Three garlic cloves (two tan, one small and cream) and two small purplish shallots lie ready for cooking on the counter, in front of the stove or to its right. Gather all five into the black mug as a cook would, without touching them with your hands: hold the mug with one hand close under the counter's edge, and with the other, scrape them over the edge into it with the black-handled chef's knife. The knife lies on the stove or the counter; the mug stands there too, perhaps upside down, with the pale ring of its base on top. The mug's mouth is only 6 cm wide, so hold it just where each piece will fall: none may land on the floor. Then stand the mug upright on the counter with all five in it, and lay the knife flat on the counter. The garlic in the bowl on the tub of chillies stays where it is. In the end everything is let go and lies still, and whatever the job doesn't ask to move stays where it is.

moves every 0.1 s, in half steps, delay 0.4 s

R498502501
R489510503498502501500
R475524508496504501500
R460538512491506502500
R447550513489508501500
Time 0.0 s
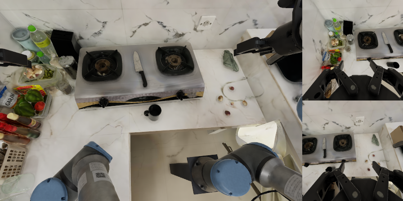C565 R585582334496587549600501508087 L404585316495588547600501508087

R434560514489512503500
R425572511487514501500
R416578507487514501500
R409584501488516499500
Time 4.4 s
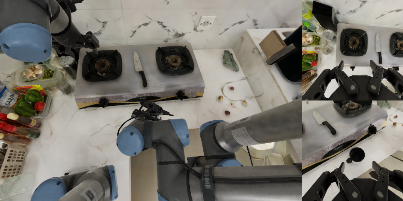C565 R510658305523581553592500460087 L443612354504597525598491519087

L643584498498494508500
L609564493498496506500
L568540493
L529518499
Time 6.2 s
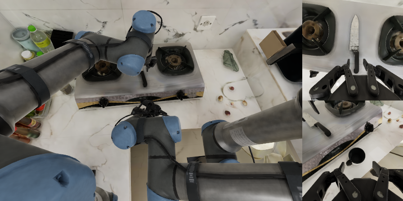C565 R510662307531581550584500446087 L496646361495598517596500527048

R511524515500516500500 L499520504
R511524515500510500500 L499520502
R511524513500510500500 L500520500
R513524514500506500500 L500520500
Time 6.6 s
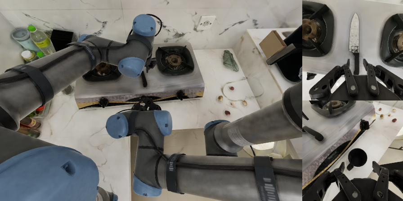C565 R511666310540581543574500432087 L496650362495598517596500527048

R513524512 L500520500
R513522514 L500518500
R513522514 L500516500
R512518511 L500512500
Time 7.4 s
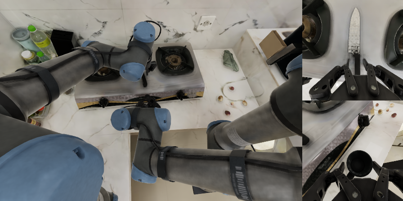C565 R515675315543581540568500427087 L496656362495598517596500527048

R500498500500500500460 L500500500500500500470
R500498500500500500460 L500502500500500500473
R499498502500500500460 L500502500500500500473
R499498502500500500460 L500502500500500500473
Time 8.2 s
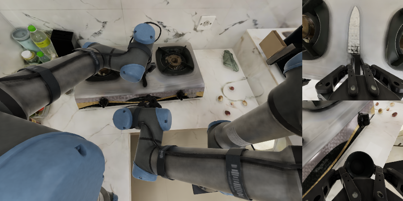C565 R516676315543581540568500426070 L496657362495598517596500526026

R515480500498484501490 L503480497500516500490
R531460500495468503490 L505460495500534500490
R552446497495454503490 L515442489500546500490
R561446497495454503490 L521440489500546500490
R575446497493454502490 L536440480500546500490
R582446501493454504490 L543440476500546500490
R594442504493454504490 L556436467500546500490
R598440505495456505490 L562432462500546500490
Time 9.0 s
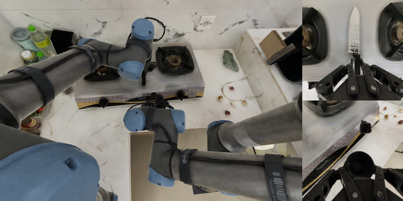C565 R522669316534583545581499441070 L497651361499598517600500507026

R604436506493456502490 L572428455502548499490
R608436507493456502490 L579428452502548499490
R609434512493454502490 L586428446502546499490
R610432514495454503490 L591426443500546500490
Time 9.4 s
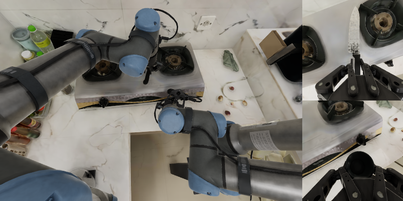C565 R537659316518585549594500467070 L505641356503599516598500478026

R607432518495454503490 L594424440500546500490
R604428521493454504490 L596424440500548500490
R598430521493454504490 L596426440500546500490
R593432522493454504490 L594430440500546500490
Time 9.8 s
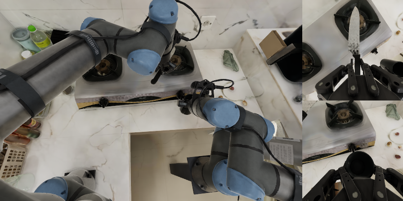C565 R557647318502587548600500494070 L520629347508598515587500451026

R556458515498472501490 L560456462500530500490
R523484508498488501490 L527482484500514500490
R496502501
hold
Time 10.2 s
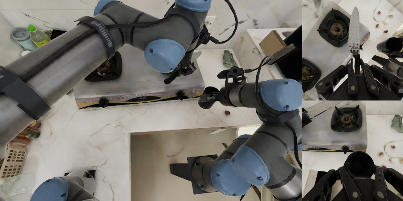C565 R575634321487589543597503523070 L537615337512599512569500428026

hold
hold
R504504501
R521516499499500498490
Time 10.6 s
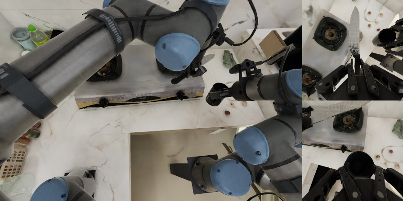C565 R580631322483590540595504531070 L542612333513599511562500421026

R544534497497502495490
R570552493495502495490
R588566488493502494490
R606578476491502496490
R613586461491502496490
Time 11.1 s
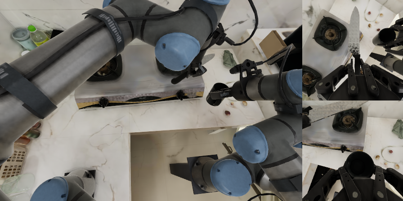C565 R582632323483590540595504531070 L542612333513599511562500421026

R617590446492502498490
R615590433494502500490
R607586423
R595580415497504503490
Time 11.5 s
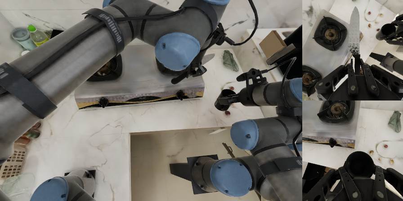C565 R599644320487592537595501530070 L542611333513599511562500421026

R579572413
R563562417501504504490
R546552427
R532538442503502503490
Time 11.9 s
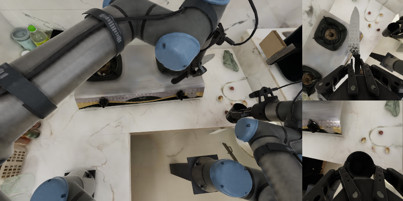C565 R619659308488593534596502529070 L542611333513599511562500421026

R516524463
R507510481
R500504494
hold
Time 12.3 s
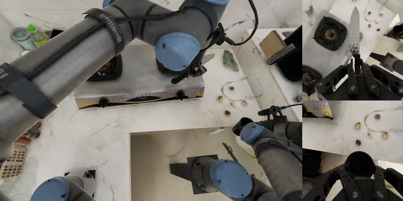C565 R630670294487593535596504527070 L542611333513599511562500421026

hold
hold
L520522501503506503490
L578582502508520510490
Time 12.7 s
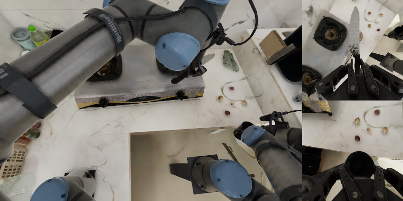C565 R632672291486593535596504527070 L542611333513599511562500421026

L651664492518538519490
L704732464522550526490
L641666467518536519490
L633670444516536519490
L617658433517534515490
L620668422517534515490
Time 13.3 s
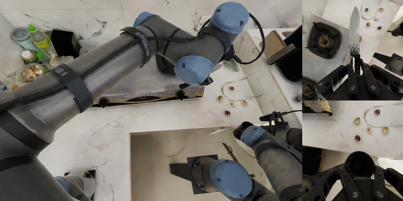C565 R631672291486593535596504527070 L559630333508598516550510414026

L554578460509516506490
L513520489
hold
hold
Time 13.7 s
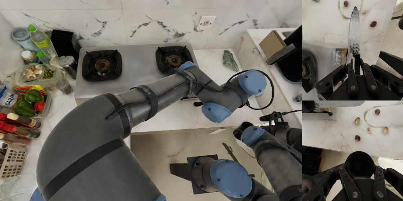C565 R631672291486593535596504527070 L585662322501597526526524407026

hold
R500510500 L501508496502498501490
R500522500 L502516494506498502490
R500530500 L503524490508496502490
R500530500 L501528490506496502490
R501530498 L500528492504494501490
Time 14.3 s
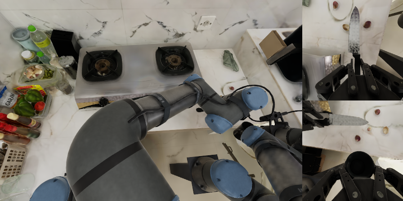C565 R631672290486593535596504527070 L589668319501596528522527406026

R501532498 L500526492504496501490
R501532498 L500526492503498503490
R500530500 L500526494503498503490
R500530500 L501528496
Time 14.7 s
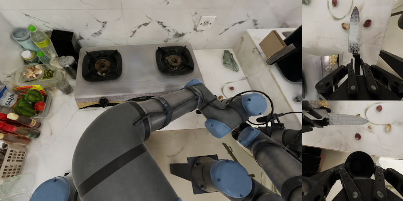C565 R631677290486593535596504527070 L589672318499595532524531408026

R500530500 L501528496
R500530500 L501528496
R500530500 L501528496
R500530500 L502522492498502499490
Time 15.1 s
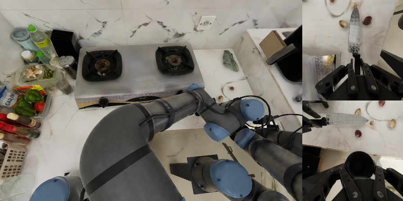C565 R631683290486593535596504527070 L589676317497594533525533409026

R499530502498502499490 L504518486494502498490
R501518502 L503510488494502498490
R501518502 L503504488494502498490
R501518502 L504502486492504498490
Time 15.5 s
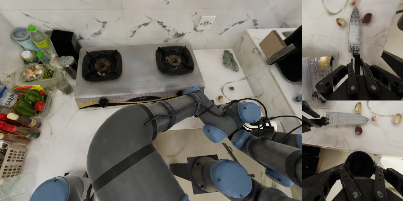C565 R631688290486593535596504527070 L589681316497594534525533409026

R501520502 L504502486492504498490
R499518502 L505498487493504496490
R499518502 L503498488494502498490
R499520502 L504496486492504498490
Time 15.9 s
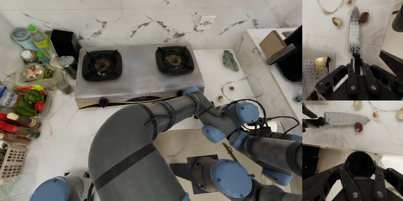C565 R631692290487593535597504526070 L590683314499595530524530408026

R499514502 L503496490
R499512502 L504496493497502497490
R499510502 L502498492496502499490
R499512502 L503498490
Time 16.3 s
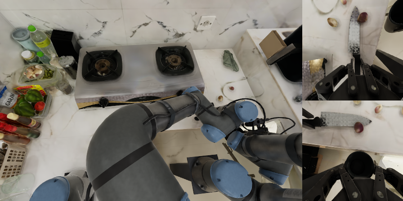C565 R631695290487593535597504526070 L590683312500597526522525406026

R499512502 L503496490494502498490
R499512502 L504496493
R501508502 L503496495
L501498496498502499490
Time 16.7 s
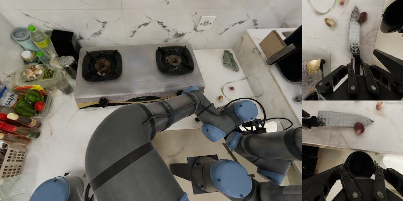C565 R631697291487593535597504526070 L591683310501597523521522405026

L502498492
L503498490496502499490
L502498492496502499490
L502498492
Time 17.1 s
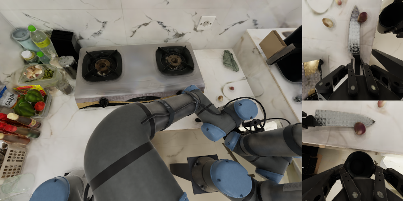C565 R631699291487593535597504526070 L591683309502598521521520404026

L501496496496502499490
L501496496
L501496496
L503498495498502499490
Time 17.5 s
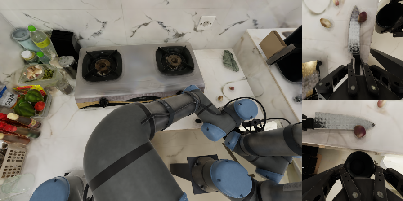C565 R631699291487593535597504526070 L592684308503598518520517404026

L503498495496502499490
L504498493
L502498494496500499490
L502498494
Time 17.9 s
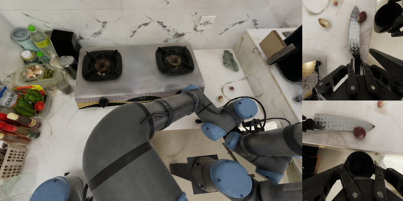C565 R631699291487593535597504526070 L592683307503599517519516403026

L502498494497502497490
L503496497
L502496499
hold
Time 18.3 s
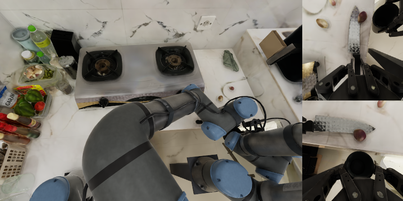C565 R631699291487593535597504526070 L592684306504599514518514403026

hold
hold
hold
hold
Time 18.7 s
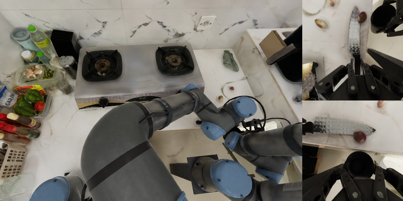C565 R631699291487593535597504526070 L592683305505599513518512402026

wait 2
L501500488496502501490
L504500478492502500490
L505500472490504499490
L505500472490504497490
L505500472490506497490
L504500470490504497490
L502502476492510500490
L501502480496514501490
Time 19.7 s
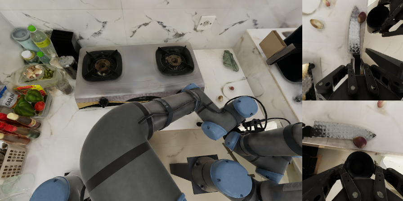C565 R631699291487593535597504526070 L593683302505599509516508402026

L501500490498512499490
L500498494
L507488512500488500490
L516480527501478502490
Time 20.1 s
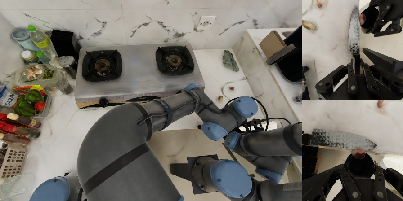C565 R631699291487593535597504526070 L594683297507600503512502401026

L526468544503464503490
L527468548503460503490
L527468546502460501490
L522474541501466502490
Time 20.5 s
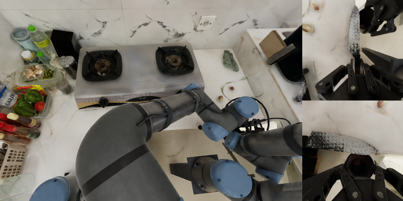C565 R631699291487593535597504526070 L595681297507600503512502401026

L513488522499480502490
L505498512501492502490
L498508499
L498508501
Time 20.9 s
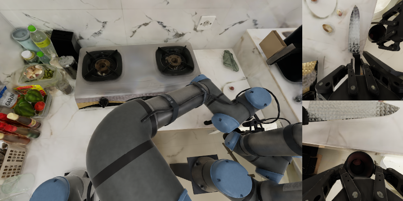C565 R631699291487593535597504526070 L600674305505600506535504406026

L498508499
L498506499
L498504499
hold
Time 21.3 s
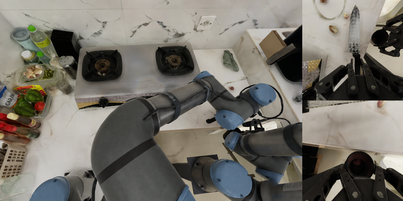C565 R631699291487593535597504526070 L601673307504600507540505409026

hold
hold
R510500501502502501490 L507504504500488500490
R520502503506504502490 L513506505500478500490
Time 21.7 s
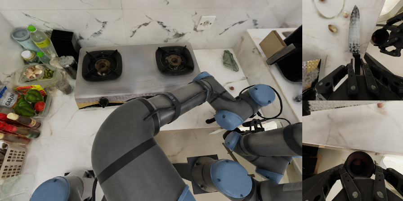C565 R631699291487593535597504526070 L601673307504600507540505408026

R528502503508506500490 L521508507502462501490
R529502501508506500490 L523506506503458503490
R531502502508504500490 L527508507503454503490
R532502502508504500490 L529508508503454503490
R530502504508506500490 L525510507504458501490
R528502503508506500490 L523508506504462501490
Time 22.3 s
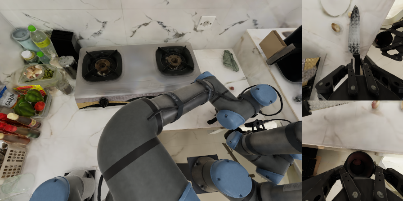C565 R635699292487592538597504524070 L603675308502600508554506416026

R528502503508506500490 L516516502502476501490
R530502504508506500490 L510522501500486500490
R520502503504504499490 L502520499
R518502503504504499490 L504518499
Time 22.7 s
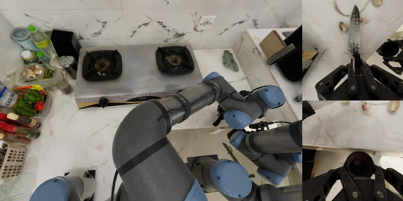C565 R640700292488590543598503521070 L608676310498599511574508434026

R516502502504502499490 L503520497
R520502503506504500490 L503522497
R517500505 L503514497500502500490
R517500505504504501490 L503510497500504500490
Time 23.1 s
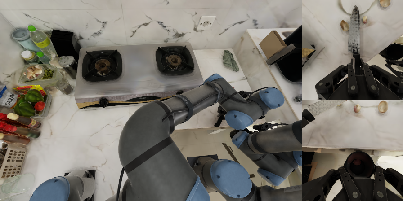C565 R644700293490588547598502518070 L609679310497599511580509440026

R517500505504504501490 L503508497500508500490
R514502502 L501506498500506500490
R512502503504502499490 L501506498498508499490
R512500503 L502502499498508499490
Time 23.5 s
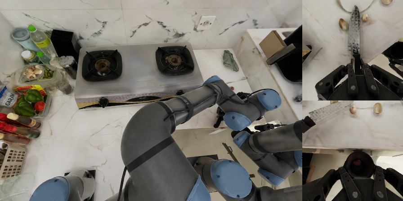C565 R648700294491586550599501516070 L610682310497599511580509440026

R512500503504502499490 L502500499498510499490
R510500501 L502500499500508500490
R508500500502504501490 L502500499500508500490
R508500502 L502500499500506500490
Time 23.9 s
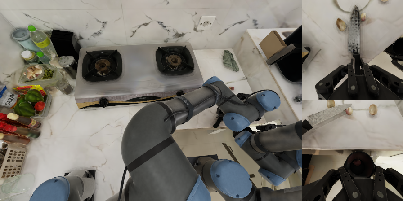C565 R650701294492585552599501515070 L610683310498599511577509437026

R506502502
R504500501 L502500499500512500490
L504500499499520498490
L504500499499528498490
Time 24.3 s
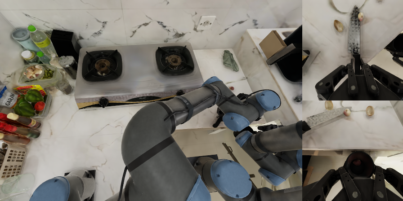C565 R652701295493584553599500513070 L610683310499599511573508433026

L504498499499526498490
L504494501499528498490
L504494501499528498490
L504494501498528499490
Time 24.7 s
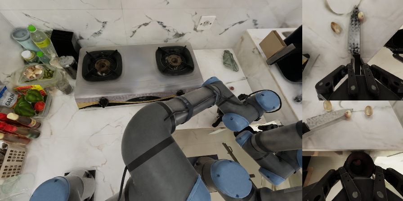C565 R652701295493584553599500513070 L611684309500599510567508426026

L504494501498528499490
L504494501498528499490
L504498499499528498490
L505496497499528498490
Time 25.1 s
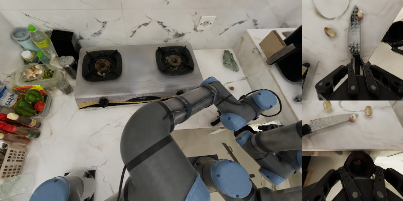C565 R652701295493584553599500513070 L611684309502600509553506416026

L505496497499528498490
L504494499498526499490
L505494497498524499490
L503494497498516499490
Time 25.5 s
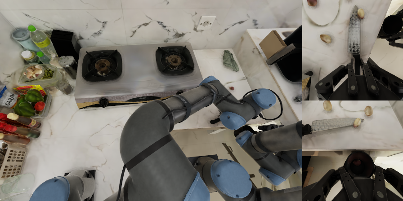C565 R652701295493584553599500513070 L612684309504600507538505408026

L501498496498514499490
L501498496498512499490
L503498497498514499490
L503496497498508499490
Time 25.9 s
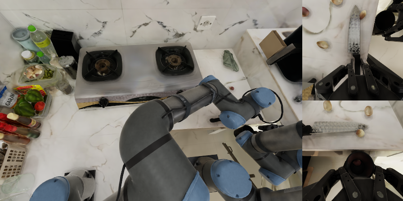C565 R652701295493584553599500513070 L613683309506600506523504403026

L502496499
hold
hold
hold
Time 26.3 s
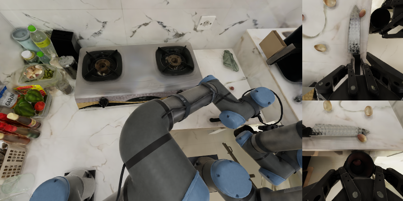C565 R652701295493584553599500513070 L613683308506600504515503401026

L503500490500504500490
L504500478500508500490
L506500469498512499490
L507496465498512499490
L506494470498514499490
L503496474500518500490
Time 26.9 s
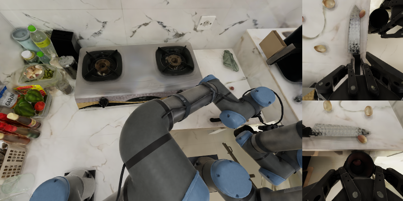C565 R652701295493584553599500513070 L613683307506600503513503401026

L502494486501514498490
L502492492501506498490
L491482510504492501490
L480476522507486504490
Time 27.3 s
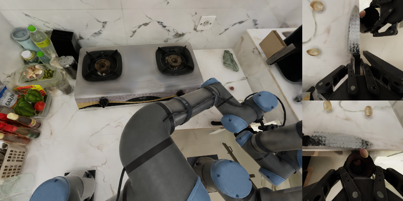C565 R652701295493584553599500513070 L614684302506600502505502400026

L467462541513476505490
L459458547515472506490
L453454552519466507490
L453454552519466507490
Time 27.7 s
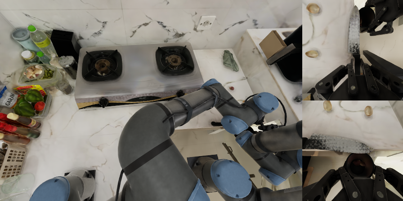C565 R652701295493584553599500513070 L614683302506600503503503400026

L460460543515472506490
L468466537511476505490
L480480520507488504490
L491488510504494501490
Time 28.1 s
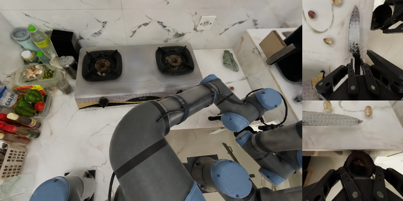C565 R652701295493584553599500513070 L606676310501599513520513403026

L499494502
L501496498
L500496500
L500496500
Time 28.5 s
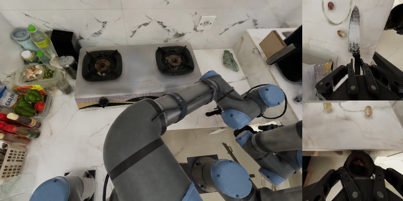C565 R652701295493584553599500513070 L601671316495598519532520407026

L502496501
hold
hold
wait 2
R488500497 L492502506504492501490
